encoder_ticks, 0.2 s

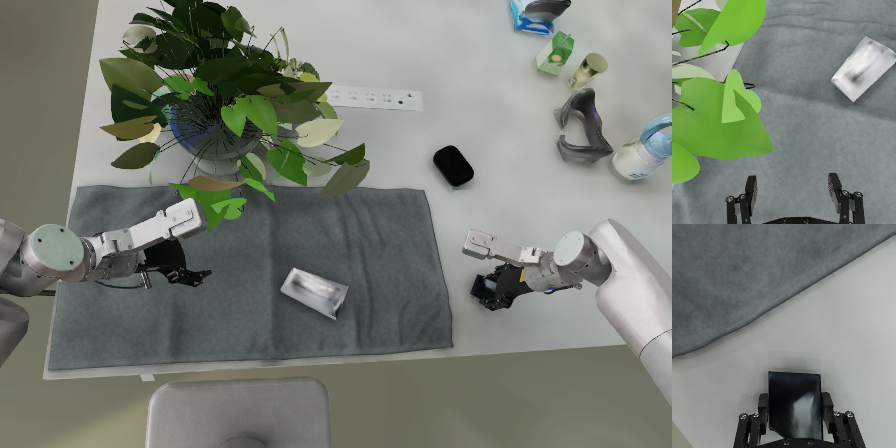R joints 77 81 -109 -83 24 19 53, 338 -496 23, 6 10 -99, 90 -44 1, 50. L joints -16 38 25 -114 2 51 -59, 393 79 100, 28 -61 -74, -93 -35 -7, 70. Camera 147 -1 860, 36 -20 -91, -7 -98 19
2927,2965,812,1105,2322,2263,2647,50,1870,2481,2337,749,2070,2626,1377,70

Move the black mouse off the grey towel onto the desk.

2920,2957,809,1112,2333,2268,2640,8,1867,2479,2342,751,2071,2625,1377,70
